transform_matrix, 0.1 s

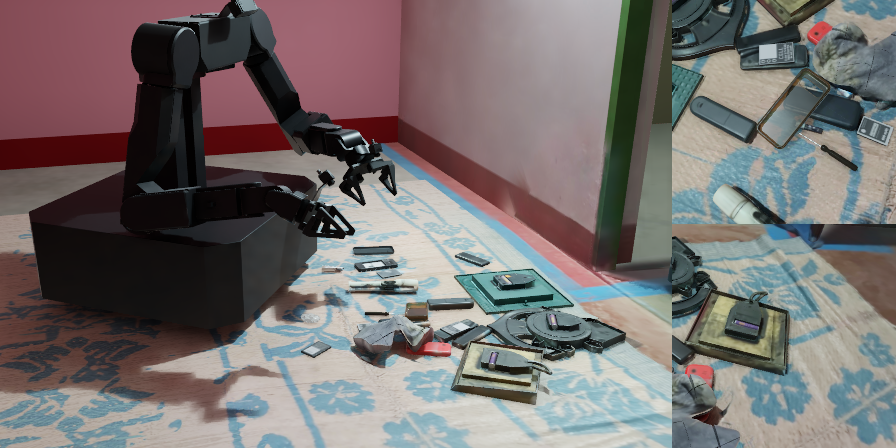R 443 -226 307, 94 1 -35, 12 -95 28, 99. L 421 91 292, 62 -37 -69, -57 -81 -9, 99. Camera 952 -1662 883, -33 88 -34, 94 35 0
right matrix: 0.333 0.121 0.935 0.443 0.309 -0.951 0.013 -0.226 0.891 0.284 -0.354 0.307; gripper: 0.099
left matrix: 0.531 -0.573 0.624 0.421 -0.449 -0.815 -0.367 0.091 0.719 -0.085 -0.690 0.292; gripper: 0.099

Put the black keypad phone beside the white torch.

right matrix: 0.334 0.121 0.935 0.443 0.309 -0.951 0.013 -0.224 0.891 0.284 -0.355 0.308
left matrix: 0.592 -0.661 0.460 0.389 -0.570 -0.748 -0.341 0.091 0.569 -0.060 -0.820 0.270
